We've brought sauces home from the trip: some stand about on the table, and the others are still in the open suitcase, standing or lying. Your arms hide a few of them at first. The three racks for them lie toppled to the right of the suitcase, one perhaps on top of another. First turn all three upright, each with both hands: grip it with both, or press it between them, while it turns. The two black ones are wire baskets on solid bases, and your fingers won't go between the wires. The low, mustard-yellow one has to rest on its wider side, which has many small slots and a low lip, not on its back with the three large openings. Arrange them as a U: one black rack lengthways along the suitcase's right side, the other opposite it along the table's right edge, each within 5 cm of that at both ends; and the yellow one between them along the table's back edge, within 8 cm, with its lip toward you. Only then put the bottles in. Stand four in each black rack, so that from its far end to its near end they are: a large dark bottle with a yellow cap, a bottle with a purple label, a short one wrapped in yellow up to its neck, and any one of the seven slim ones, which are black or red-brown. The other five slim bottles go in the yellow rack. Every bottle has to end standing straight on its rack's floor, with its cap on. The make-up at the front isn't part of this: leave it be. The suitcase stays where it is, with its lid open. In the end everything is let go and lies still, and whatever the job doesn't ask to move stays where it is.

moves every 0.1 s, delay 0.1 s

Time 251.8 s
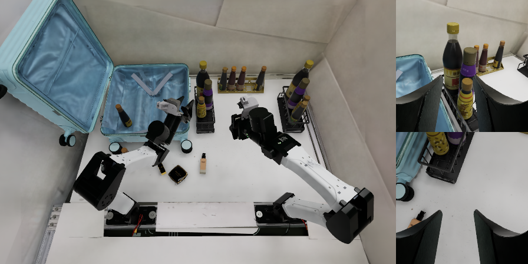C560 R533685367462547580592507539045 L485670386538473588590490458042

R413511487507485506500 L415523462465472503505
R413510488508485507500 L414531461462472505505
R412507487508484507500 L415529460461473505500
R409504487509483508505 L415522458463473504500
R406499486509482508505 L415519453463473503500
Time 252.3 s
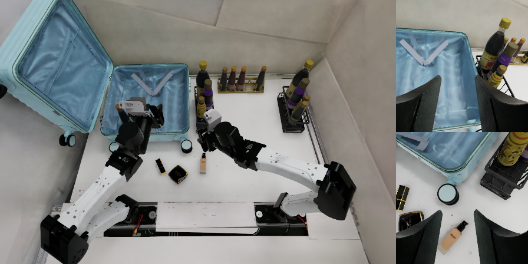C560 R500693358441542569578507562046 L455662371509497600597480490047

R403491487511481510505 L416520450463474502500
R401488485511479510500 L417520447463475502500
R401490482511478510500 L420519445464476501506
R401493479510477509500 L427516443465479499506
R403496477509477508500 L434513444466482497506
